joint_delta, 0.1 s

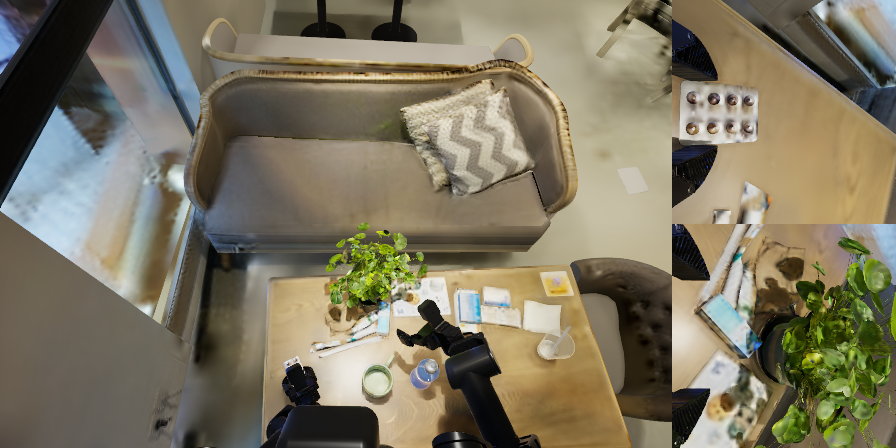R joints 8 -35 3 -117 -9 54 33, 429 -259 184, 51 38 -77, 60 -80 0, 92. L joints 5 16 -49 -84 51 -4 62, 313 124 15, 58 27 -77, 42 -91 0, 58. Camera 53 -20 1504, 50 -1 -87, -5 -100 -2

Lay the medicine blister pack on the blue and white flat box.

R474466599491524453543499 L505515500457503512520492
